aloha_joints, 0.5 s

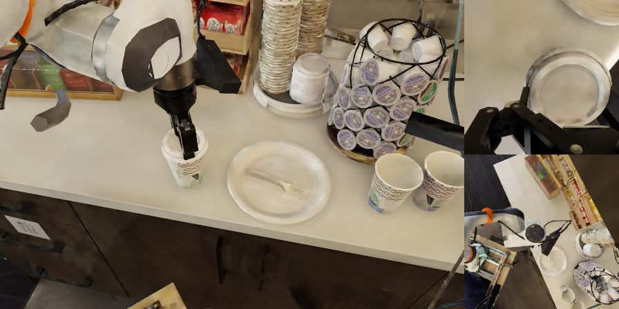R joints -33 2 -23 -134 2 136 -138, 419 285 126, -1 0 -100, -17 -99 0, 82. Camera 252 -195 691, 32 55 -77, 86 -51 -1
[-0.577, 0.031, -0.397, -2.340, 0.036, 2.378, -2.405, 0.93]

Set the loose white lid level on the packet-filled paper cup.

[-0.572, 0.018, -0.400, -2.352, 0.031, 2.378, -2.398, 0.74]
